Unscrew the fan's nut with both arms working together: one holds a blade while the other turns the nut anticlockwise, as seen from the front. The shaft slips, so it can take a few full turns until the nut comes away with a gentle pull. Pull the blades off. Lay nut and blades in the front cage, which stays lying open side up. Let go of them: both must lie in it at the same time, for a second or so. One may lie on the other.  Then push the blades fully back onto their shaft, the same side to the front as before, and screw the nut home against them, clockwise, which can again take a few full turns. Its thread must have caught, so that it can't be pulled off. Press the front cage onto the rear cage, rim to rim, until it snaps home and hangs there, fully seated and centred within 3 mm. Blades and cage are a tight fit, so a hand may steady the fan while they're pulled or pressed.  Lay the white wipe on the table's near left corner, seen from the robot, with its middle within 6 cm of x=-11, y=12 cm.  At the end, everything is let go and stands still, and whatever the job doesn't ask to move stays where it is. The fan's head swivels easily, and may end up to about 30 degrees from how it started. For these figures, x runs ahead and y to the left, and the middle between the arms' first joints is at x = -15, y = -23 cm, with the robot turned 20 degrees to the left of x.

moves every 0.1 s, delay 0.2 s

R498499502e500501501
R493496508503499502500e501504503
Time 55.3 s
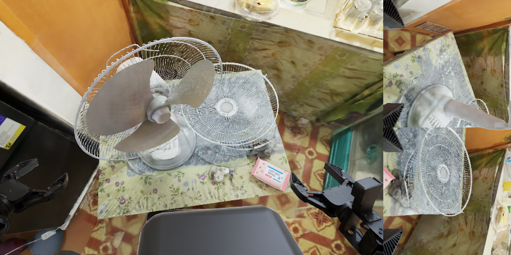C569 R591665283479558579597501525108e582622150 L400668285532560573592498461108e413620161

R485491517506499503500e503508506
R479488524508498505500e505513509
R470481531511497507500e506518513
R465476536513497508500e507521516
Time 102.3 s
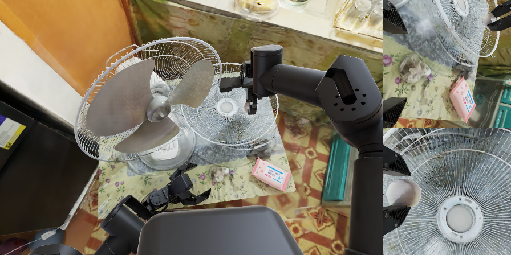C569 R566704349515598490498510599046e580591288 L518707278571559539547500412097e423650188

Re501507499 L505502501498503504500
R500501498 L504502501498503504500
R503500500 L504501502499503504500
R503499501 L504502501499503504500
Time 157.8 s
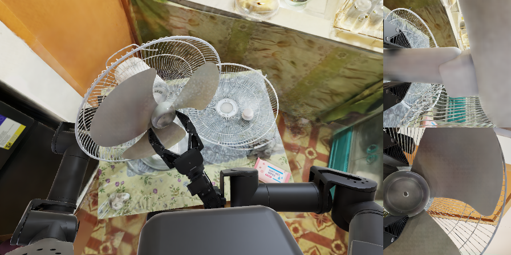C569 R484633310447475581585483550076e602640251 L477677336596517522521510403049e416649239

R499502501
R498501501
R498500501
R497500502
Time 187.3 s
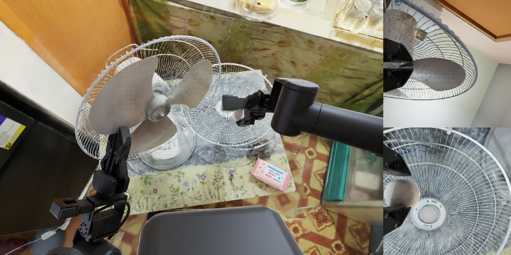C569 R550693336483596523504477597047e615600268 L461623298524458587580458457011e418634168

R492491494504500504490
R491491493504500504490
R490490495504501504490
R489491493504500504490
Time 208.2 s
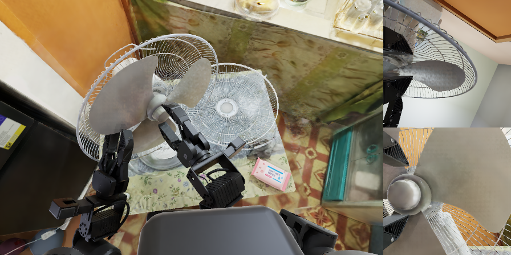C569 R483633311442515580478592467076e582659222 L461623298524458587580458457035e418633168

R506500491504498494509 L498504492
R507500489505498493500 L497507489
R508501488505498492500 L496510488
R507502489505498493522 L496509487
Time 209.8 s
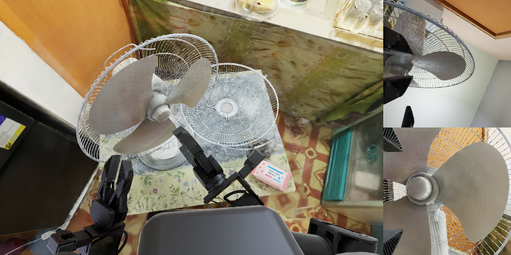C569 R493634297440511579512599496109e604650217 L462630279529459587581462455035e420623159

R506506490505498493500 L507502494500503505500
R506505489505498494500 L507503498499503507500e499494497
R508506488507498492500 L509504500499504509500e497494499
R508508487506497491500 L508503501500505509500
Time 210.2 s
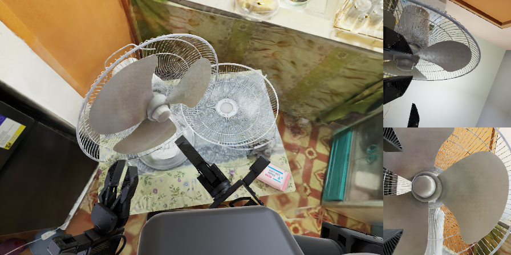C569 R495635294439509578520598505109e609646216 L466631277536463585582468451035e418620158

R506507489505498493500 L506503501500504508500
R507505490505498493500 L507503502501504508500
R507507488506497492500e516485500 L509504503500504509500
R508506487507497492500 L510504503500505509500
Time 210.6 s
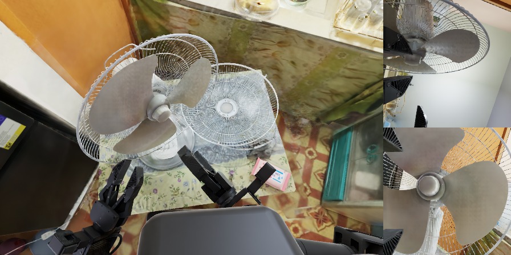C569 R498637289437508577531594515109e616641215 L470632277547469583581479446035e415618159

R507506490505498493500 L508503502501504508500
R508507490505498493500 L509504503501504508510
R508507488506498492500 L510505505501504509510
R509509488506498491500 L510504505501505509507
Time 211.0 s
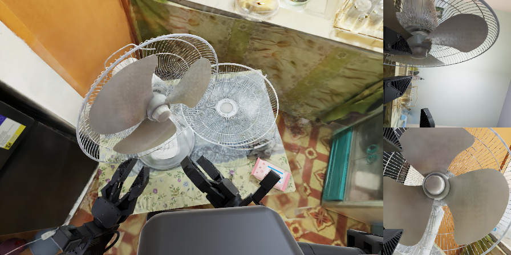C569 R501638285436507576538589524109e620636214 L473634278554474580580488441038e412618161

R507508489505498492500 L509503505501504508500
R507508489505498493500 L510504506501504508500
R507508488505498493500 L510505506501504508500
R508508489505498493500 L511505507502504508500
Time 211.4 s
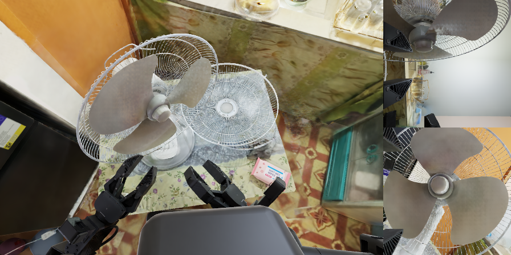C569 R503640281434506575546582533109e624631212 L477636280562481576577497436044e409618163

R508507489506498493500 L511506507502503508500e498507506
R507506492504499495500 L507503505501502506500
R506506493502499495500 L507503505501502505500
R506505492504498495500 L510506506501503506500
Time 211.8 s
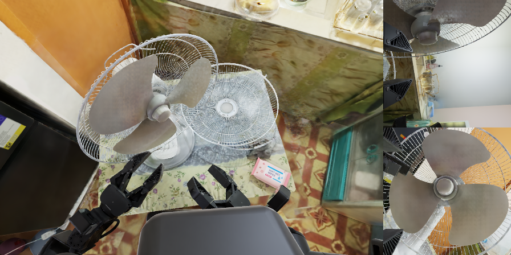C569 R506642277433506574552576540109e627627211 L481639282567487573574506433044e407620166

R507506491504498494500 L511506508502503506500
R508507491504499494500 L511505508502502506500
R507506491504499494500 L510506507501502506500
R506506493503499495500 L508504505501502505500
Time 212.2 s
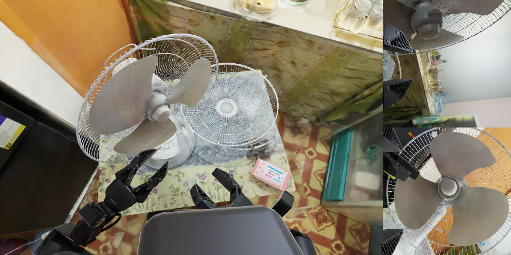C569 R508643274432506573556569546109e629623211 L486642285571492570570513430044e406622169

R506505494503499496500 L509505506502502505500
R506505493503499495500 L510507507502502505500
R506506492503498495500 L510507507501502505500
R506506492503498495500 L510508507501502505500
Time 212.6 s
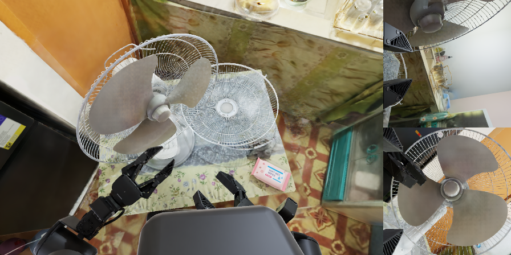C569 R510645271431506572559563551109e631620210 L490644287574496567567519428044e405625172

R507505492503499495500 L510507507502502505500
R507505492503499495500 L510507507502502505500
R506505493503499496500 L509508507501501505500
R506505494503499496500 L509508507501501505500
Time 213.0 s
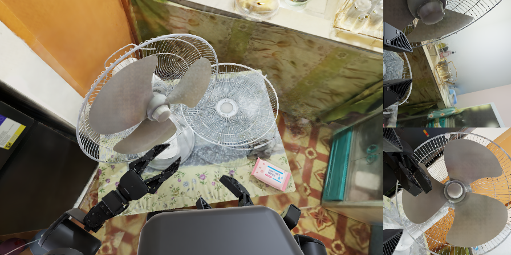C569 R512646268430506571561557555109e633617210 L494648289576501565563525426044e404629176

R506506493503499496500 L510507506501501504500
R506506493503499495500 L510507506501502504500
R506506493503499495500 L510508506501502505500
R506505493503499495500 L509509507502501505500
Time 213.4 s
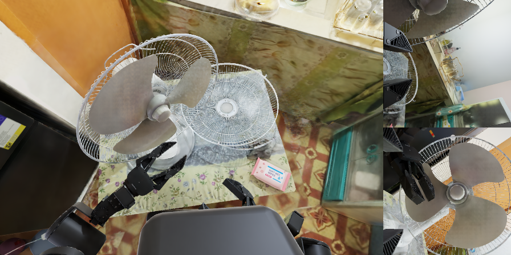C569 R514648265429506570563550559109e634614210 L498652292577507563559530425044e404633181

R507505493503499496500 L510509506502501505500
R507505492503499496500 L510510507501501505500
R506505494502499496500 L507507506501501503500
R506505494502499496500 L507507505501501503500
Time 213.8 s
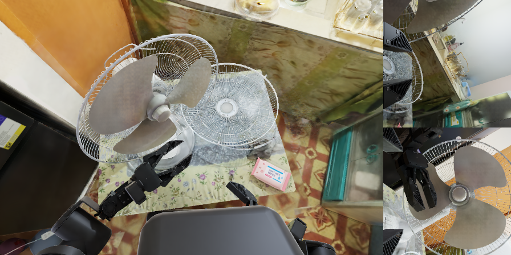C569 R516649263429506570565544562109e634612210 L502655294578511562555535424044e405636184

R506505493503499496500 L508510505501501504500
R506506493503499496500 L510510506501501505500
R507505493503499496500 L509510506501501505500
R507505493503499496500 L510508506501502504500
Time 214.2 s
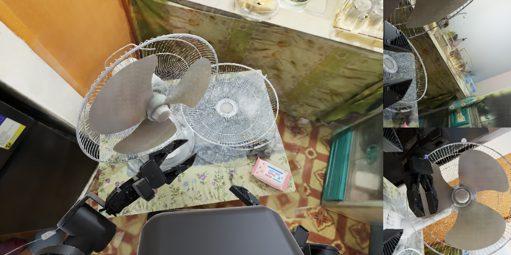C569 R518650260428507569566538565109e635610210 L505659295578515560552539424044e406639187

R507506492503499496500 L509510506501502504500
R507506492503499495500 L509510506502501504500
R506505493502499496500 L508509505501501504500e509509505
R506505494502499496500 L508509505501501504500
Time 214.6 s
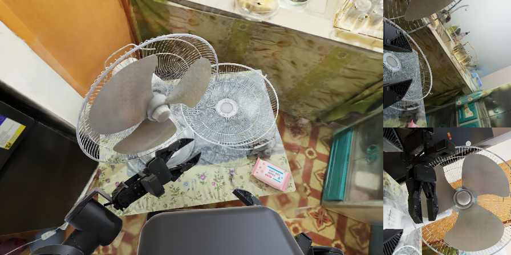C569 R520652258427507569567532567109e636609210 L509663297579519559547543423044e408642191

R506505494503499496500 L508510506502501504500
R507505493503499496500 L509512505501501504500
R507506493503499496500 L509511505501501504500
R507506493503498495500 L509510505501502504500
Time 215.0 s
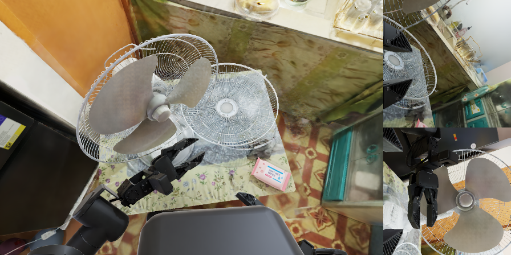C569 R522653255427507568567525570109e636607210 L513668299579523557542548423044e410646195

R507505493503498495500 L509511505501502504500
R507505493503499496500 L509511505502501504500
R506505494502499496500 L508510504502501504500
R505505495502499496500 L508510504501501504500
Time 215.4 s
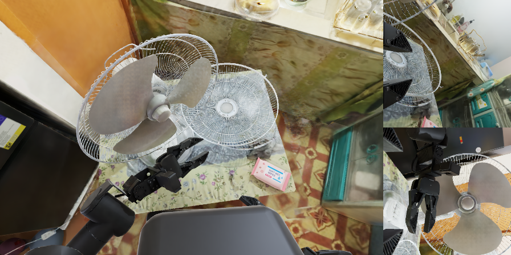C569 R524655253426508567567518572109e637605210 L516672300579527555537551422044e412648198

R505505496503499496500 L508511504501501504500
R505505496503499496500 L508511504502502504500
R505505496503499495500 L508512504502502504500
R505505496503499495500 L509512504502502504500
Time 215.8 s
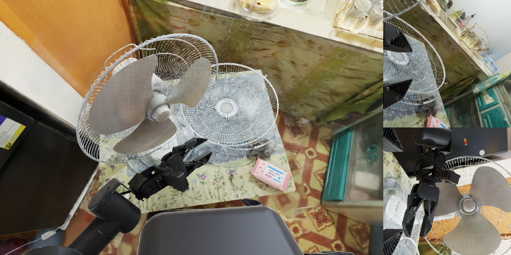C569 R526656251425509566567513574109e637604210 L519677301578531554532554423044e414650201

R505504496503499496500 L509512504501502504500
R506504496504498496500 L508512504501501504500
R505504496503499496500 L507510504502501504500
R504503498503499496500 L507510503502502504500
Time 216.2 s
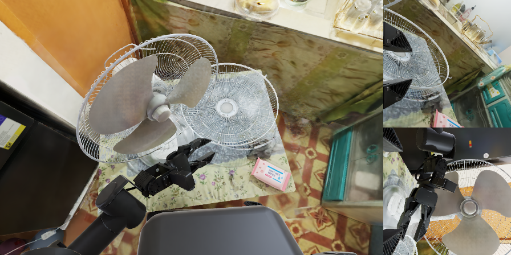C569 R527658249425509565566505575109e637602211 L523682302578535552526558423044e416652204

R503502498503499496500 L507511504502502504500
R504502499504499495500 L508512504502501504500
R503502499504499495500 L508512503502501504500
R503502500504499496500 L508513503502502503500
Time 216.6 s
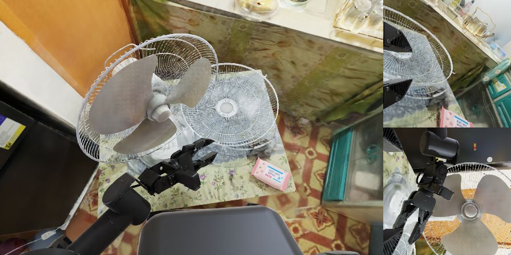C569 R528659248424510565565498576109e638601211 L526687302577538551520562424044e418653207

R503501499504499496500 L508513504502502504500
R504502499504498495500 L508512504502502504500
R503501500503499496500 L507509503502502503500
R502501500504499496500 L506511503502501503500
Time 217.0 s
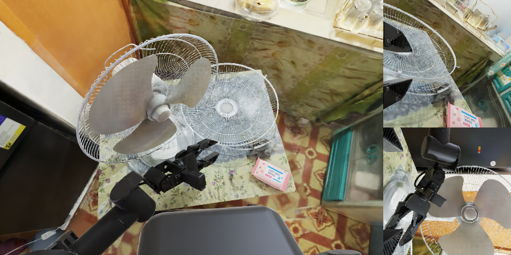C569 R529659247424511564563492577109e638600211 L528691303576541550515564425044e420655210

R502500499505498495500 L507512503502501504500
R503501500505498494500 L508512502502502504500
R504501500505499495500 L508512503502502504500
R503500500505499495500 L508513503503502504500
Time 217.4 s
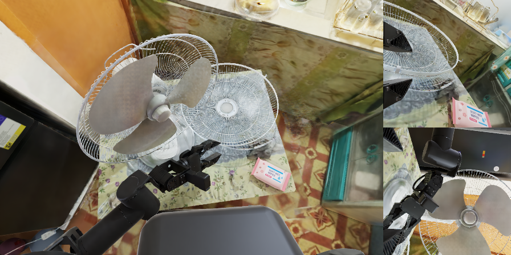C569 R529660246423512563561483578109e638598212 L531696304575543549510567426044e422656212

R503501500504499495500 L506509503502502502500
R505502497507497492500 L506509503502502502500
R506503493511496488500 L506511504502501503500
R505502496508498492500 L505508502502501503500
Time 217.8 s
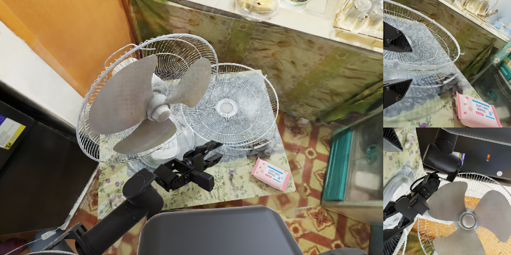C569 R530660245423513562557473577109e639596212 L533701304575545548504569428044e424657215

R506503493506498493500 L502502502
R508506490508497491500 L501500502
R508506490508497491500
R507506490506497492500
